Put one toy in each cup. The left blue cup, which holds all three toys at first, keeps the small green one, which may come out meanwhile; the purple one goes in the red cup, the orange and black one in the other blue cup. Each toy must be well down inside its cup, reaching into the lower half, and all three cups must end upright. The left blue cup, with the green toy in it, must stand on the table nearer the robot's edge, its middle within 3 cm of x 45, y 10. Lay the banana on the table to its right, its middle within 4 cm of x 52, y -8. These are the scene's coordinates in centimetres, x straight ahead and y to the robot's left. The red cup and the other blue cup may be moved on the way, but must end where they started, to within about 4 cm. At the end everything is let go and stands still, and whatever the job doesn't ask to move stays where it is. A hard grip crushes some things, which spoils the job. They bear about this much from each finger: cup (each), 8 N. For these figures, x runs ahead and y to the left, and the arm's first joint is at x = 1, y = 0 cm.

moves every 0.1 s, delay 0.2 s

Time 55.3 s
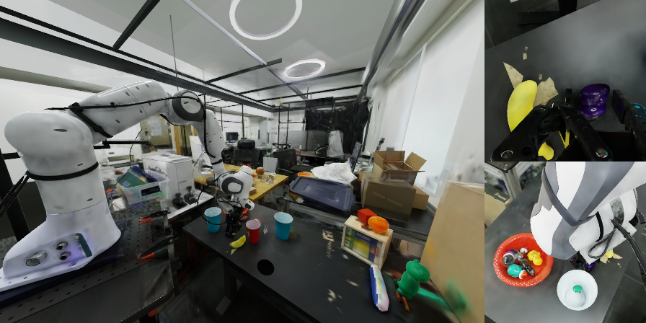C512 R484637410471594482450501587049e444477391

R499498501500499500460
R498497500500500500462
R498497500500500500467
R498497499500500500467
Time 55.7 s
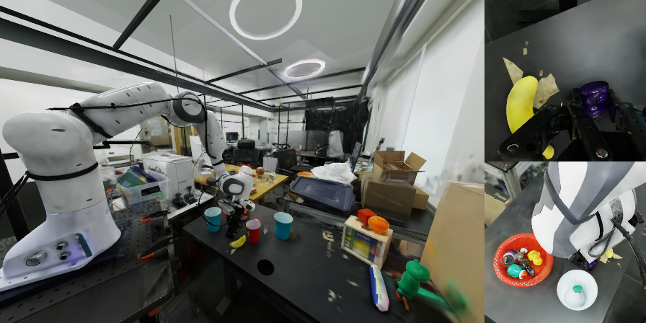C512 R484638410471594483449500586032e445478390

R498497499500500500467
R498497499
R498497499
R498497499
R498497499
R498497499
R498497499
R498497499
R499498499
hold
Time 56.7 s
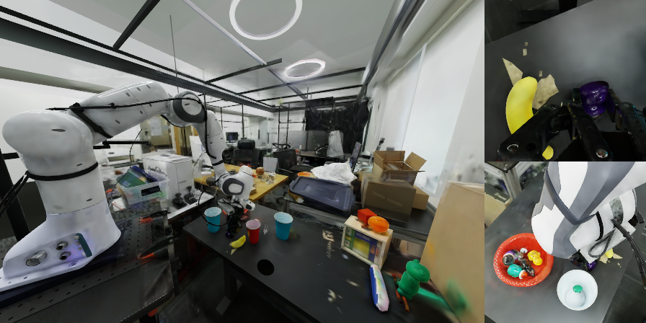C512 R484637410471594483449500586032e445478390

hold
hold
hold
hold
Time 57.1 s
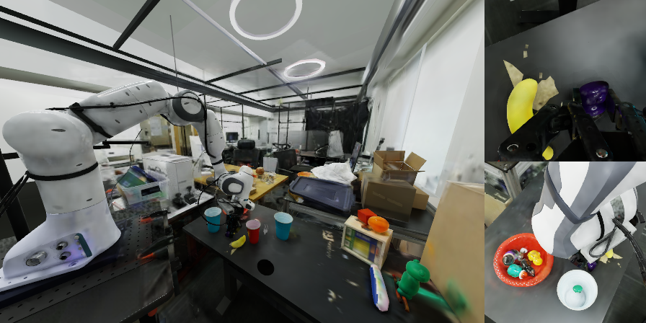C512 R484637410470594483449500586032e445476390

R499493500
R497485500
R500467503
R503451505
R513433501502502496490
R520421495503503492490
R528420486505504489490
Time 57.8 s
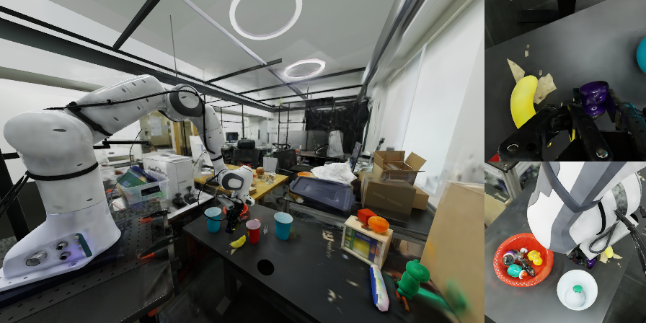C512 R486627412472595484449499586032e442468388

R532424481506504487490
R543442478507504485490
R552459477507503485490
R554481478506503486490
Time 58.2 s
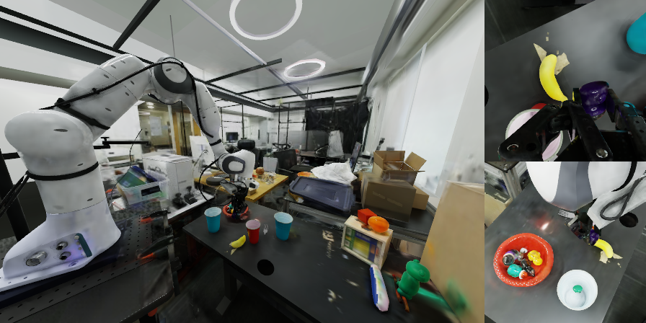C512 R497604409484598492453500588032e438454382

R554496480506502488490
R541514486504502491490
R530526492503501494490
R519530500502501496490
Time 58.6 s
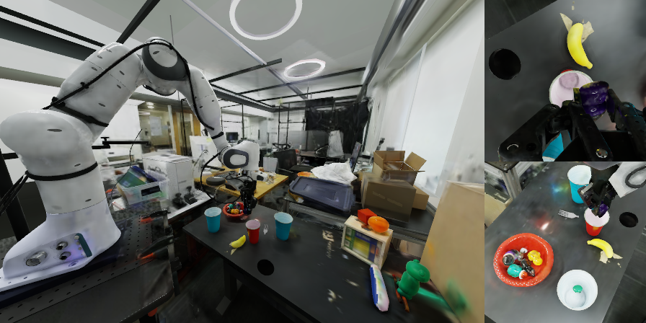C512 R511598402497600498456501590032e438449376

R514529505
R512522508
R512515509
R513510508
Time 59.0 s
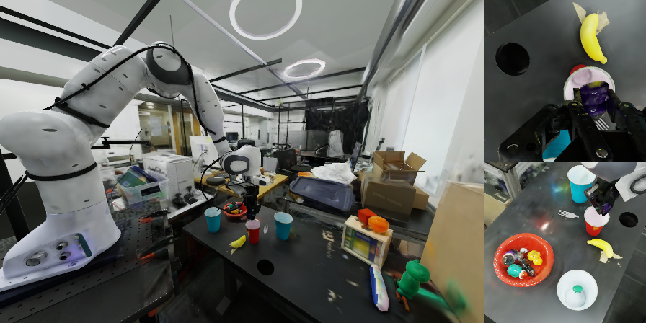C512 R513604400499600498456502590032e441452376

R513507507
R512507507
R510507505
R507507503
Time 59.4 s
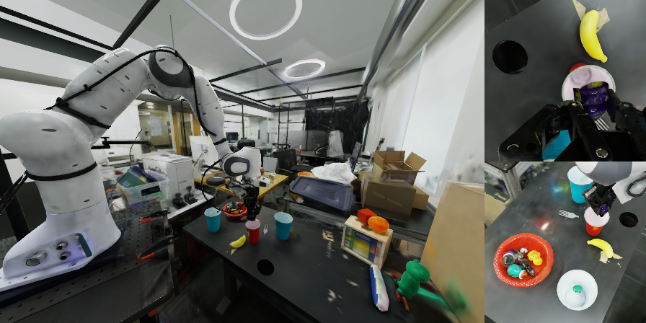C512 R515605401500600499456501590032e442454377

R504505502
R501502501
hold
R499498500
